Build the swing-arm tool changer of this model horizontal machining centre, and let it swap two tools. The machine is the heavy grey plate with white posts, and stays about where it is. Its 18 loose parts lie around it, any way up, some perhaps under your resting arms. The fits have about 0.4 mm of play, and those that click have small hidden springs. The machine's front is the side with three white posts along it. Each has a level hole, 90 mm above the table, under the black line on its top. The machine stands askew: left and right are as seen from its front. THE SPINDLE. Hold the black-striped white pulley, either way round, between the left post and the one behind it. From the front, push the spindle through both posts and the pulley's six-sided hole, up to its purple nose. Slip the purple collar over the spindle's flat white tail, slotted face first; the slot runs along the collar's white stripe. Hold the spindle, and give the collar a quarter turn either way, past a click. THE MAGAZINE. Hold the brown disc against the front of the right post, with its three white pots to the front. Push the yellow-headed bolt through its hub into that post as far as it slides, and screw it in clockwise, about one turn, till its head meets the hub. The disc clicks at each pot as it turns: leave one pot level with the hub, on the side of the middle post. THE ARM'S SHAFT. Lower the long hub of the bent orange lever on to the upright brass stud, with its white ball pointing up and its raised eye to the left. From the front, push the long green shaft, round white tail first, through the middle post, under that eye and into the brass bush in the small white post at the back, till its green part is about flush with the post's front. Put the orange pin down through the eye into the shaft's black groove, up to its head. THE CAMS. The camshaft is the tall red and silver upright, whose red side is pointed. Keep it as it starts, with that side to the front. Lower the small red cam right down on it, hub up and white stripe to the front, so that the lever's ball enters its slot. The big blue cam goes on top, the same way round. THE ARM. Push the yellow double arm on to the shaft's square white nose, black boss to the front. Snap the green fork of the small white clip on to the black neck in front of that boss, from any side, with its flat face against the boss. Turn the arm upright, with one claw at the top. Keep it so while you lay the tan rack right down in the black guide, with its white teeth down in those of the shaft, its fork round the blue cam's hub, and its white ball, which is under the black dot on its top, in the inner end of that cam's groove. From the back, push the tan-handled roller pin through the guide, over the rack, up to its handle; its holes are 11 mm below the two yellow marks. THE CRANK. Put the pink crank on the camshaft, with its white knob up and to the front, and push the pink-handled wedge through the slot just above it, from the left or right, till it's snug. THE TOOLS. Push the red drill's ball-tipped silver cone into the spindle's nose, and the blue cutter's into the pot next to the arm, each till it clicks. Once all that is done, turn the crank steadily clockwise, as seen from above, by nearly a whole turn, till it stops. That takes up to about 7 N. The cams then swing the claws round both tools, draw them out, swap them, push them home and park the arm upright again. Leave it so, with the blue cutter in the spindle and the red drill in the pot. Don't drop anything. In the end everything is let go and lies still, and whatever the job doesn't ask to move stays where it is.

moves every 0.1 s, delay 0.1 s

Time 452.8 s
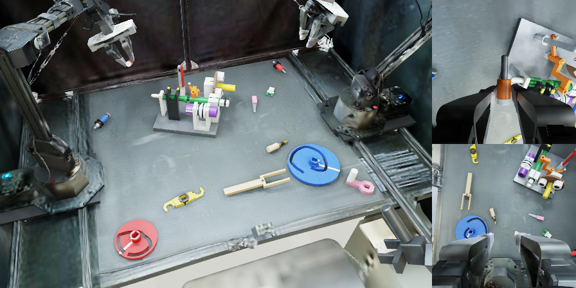C548 R555629458465593488529498404028 L431668491540591497410539479015

L532503490482489489490
L532503490482489490490
L532503490481489490490
L533502490481489490490
L532502490481489491490
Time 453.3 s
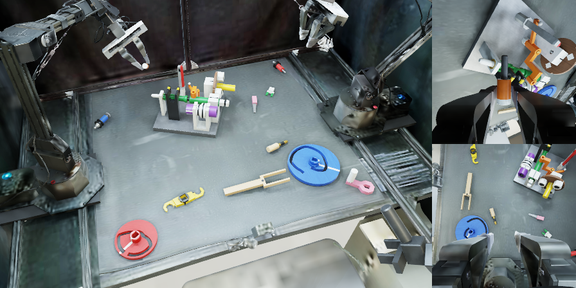C548 R555629458465593488529498404028 L444669487555582484423543452015

L532502490480490491490
L532503489479490492490
L532503488479490492490
L531503488478491493490
L531504487478491493490
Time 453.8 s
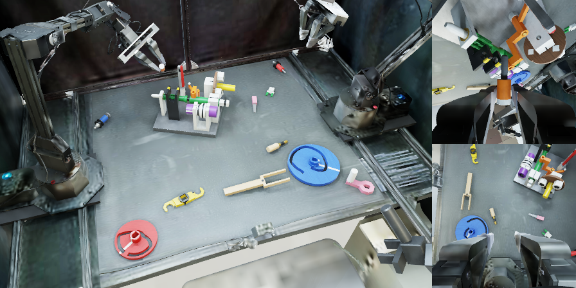C548 R555629458465593488529498404028 L458667483568568473438535430015

L531505487477492493490
L531504486477493493490
L530504487476494494490
L529504487477495494490
L520504490483497495490
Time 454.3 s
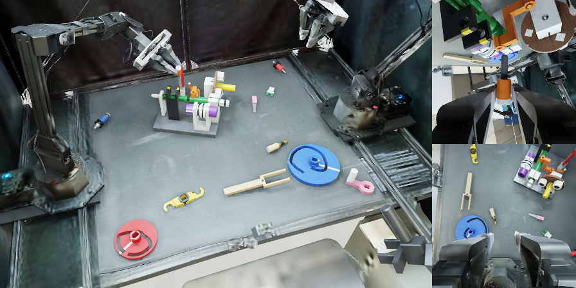C548 R555629458465593488529498404028 L471667478577552463448516416015

L517505491485497496490
L515506492486498497490
L515507492486498497490
L510506493489499498490
L506507494492499498490
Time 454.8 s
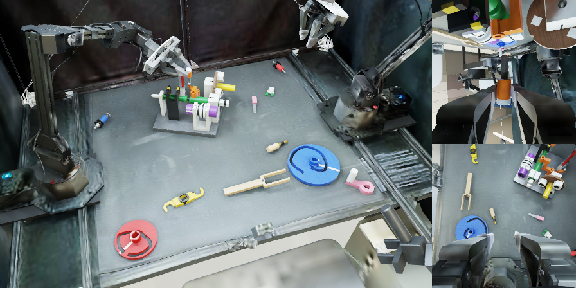C548 R555629458465593488529498404028 L478668476581541458452505412015

L503510495494499499490
L503511496494500499490
L502511496495500499490
L501511496496500500490
L500511496497500500490
